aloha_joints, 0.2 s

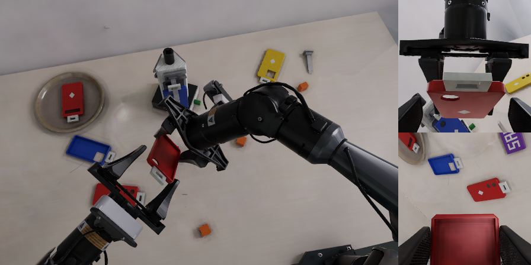R joints 27 99 -84 31 51 68, 314 21 241, 18 62 -77, -67 -49 -55, 59. L joints -29 76 -22 33 -50 9, 264 58 269, 61 -79 -5, -68 -49 -55, 80. Camera 116 11 764, 37 -8 -92, -21 -98 0
[-0.502, 1.327, -0.392, 0.581, -0.876, 0.163, 0.80, 0.468, 1.736, -1.467, 0.539, 0.899, 1.192, 0.60]

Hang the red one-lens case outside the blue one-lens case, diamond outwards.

[-0.510, 1.326, -0.400, 0.571, -0.870, 0.178, 0.80, 0.468, 1.736, -1.467, 0.539, 0.899, 1.192, 0.19]
